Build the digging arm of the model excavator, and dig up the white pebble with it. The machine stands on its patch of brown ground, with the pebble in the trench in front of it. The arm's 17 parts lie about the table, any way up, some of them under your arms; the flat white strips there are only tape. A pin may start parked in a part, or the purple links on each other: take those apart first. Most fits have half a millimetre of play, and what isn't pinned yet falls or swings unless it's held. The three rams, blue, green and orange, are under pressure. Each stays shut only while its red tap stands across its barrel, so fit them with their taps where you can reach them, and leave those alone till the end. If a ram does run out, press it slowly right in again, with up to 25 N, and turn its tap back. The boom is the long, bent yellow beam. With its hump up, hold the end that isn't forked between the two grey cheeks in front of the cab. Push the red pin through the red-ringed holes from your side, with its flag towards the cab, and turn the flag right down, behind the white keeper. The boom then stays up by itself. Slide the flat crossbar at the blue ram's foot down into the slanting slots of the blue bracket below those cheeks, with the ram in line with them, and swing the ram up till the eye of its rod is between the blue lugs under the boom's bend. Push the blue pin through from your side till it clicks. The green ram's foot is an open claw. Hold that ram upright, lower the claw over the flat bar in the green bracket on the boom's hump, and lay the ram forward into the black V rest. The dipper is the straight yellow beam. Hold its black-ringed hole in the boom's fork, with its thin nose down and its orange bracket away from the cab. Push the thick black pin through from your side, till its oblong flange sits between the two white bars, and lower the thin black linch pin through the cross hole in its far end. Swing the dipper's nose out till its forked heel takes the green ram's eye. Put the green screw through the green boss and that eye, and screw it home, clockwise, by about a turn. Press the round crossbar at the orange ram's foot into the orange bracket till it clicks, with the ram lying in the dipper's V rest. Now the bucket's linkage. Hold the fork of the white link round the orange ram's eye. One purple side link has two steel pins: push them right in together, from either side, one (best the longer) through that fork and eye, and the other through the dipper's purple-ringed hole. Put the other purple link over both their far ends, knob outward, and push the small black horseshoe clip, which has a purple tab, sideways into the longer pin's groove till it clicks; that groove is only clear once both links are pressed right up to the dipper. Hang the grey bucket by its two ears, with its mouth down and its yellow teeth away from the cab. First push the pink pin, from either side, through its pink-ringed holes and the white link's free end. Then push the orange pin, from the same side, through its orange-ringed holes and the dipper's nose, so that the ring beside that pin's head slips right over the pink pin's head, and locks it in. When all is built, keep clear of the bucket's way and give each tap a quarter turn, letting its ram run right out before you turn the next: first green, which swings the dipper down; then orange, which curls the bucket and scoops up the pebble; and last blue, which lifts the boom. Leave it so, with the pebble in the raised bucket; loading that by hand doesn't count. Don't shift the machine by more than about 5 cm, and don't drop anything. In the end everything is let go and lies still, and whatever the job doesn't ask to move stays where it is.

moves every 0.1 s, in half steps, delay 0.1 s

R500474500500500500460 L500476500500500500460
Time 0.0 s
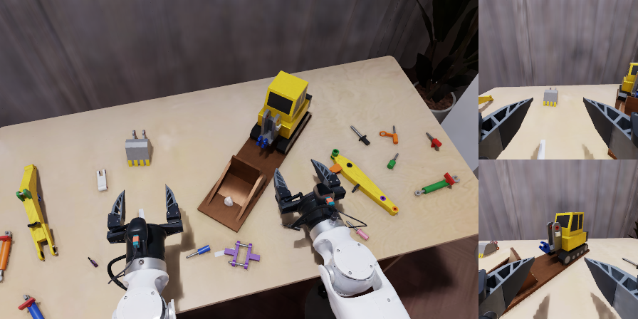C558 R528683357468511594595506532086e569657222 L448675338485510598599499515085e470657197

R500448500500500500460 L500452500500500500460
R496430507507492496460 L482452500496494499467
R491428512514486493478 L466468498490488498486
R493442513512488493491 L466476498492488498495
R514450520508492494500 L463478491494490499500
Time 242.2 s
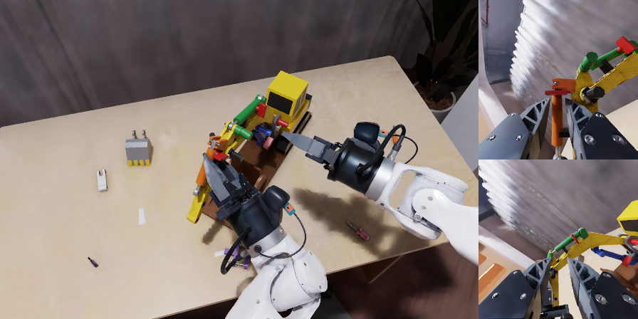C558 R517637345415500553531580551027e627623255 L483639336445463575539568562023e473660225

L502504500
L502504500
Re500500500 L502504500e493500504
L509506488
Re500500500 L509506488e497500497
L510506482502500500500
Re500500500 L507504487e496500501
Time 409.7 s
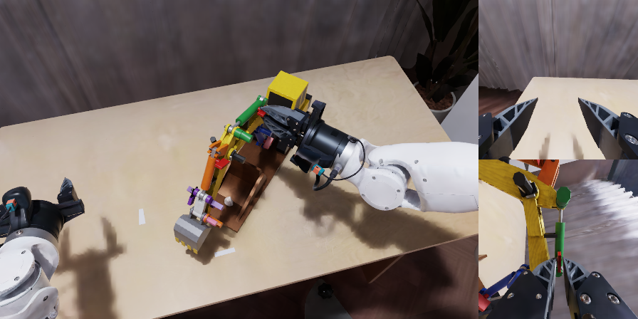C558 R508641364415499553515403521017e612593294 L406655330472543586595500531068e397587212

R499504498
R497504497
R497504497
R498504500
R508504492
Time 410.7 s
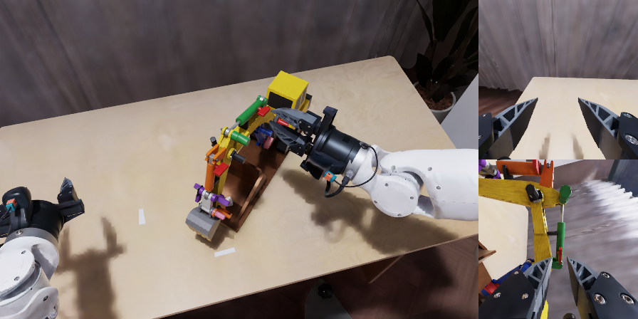C558 R514642361415499553514403521025e616592291 L406655330472543586595500531068e397587212

R510500492
R510502492
R511502490
R511500490
R510500492
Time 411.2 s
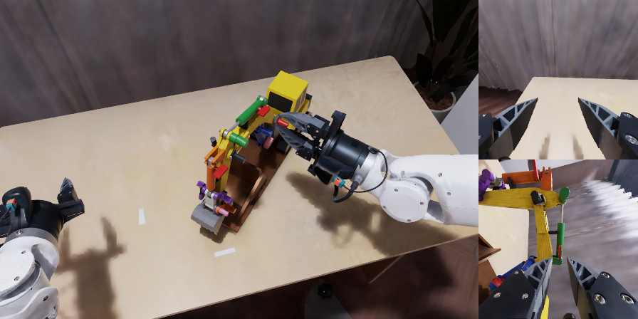C558 R517642359415499553514403521025e619592288 L406655330472543586595500531068e397587212

R510500492
R505500495
hold
hold
hold
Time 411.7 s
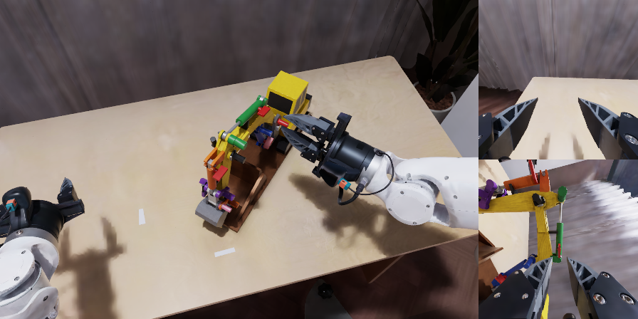C558 R519642358415499553514403521025e620592286 L406655330472543586595500531068e397587212

hold
hold
hold
hold
hold
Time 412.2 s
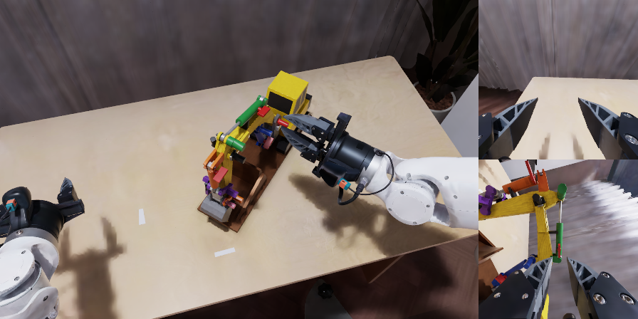C558 R519642358415499553514403521025e620591286 L406655330472543586595500531068e397587212

hold
hold
hold
hold
hold
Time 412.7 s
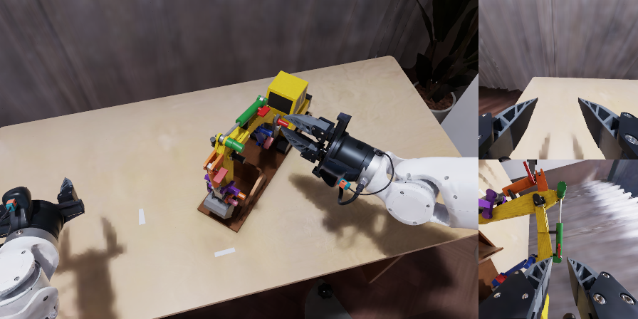C558 R519642358415499553514403521025e620592286 L406655330472543586595500531068e397587212

R481502485500500498495
R461502472503500497495
R453500456505498497500
R459502449507498496500
R464504442510500494500
R469506439512500493500
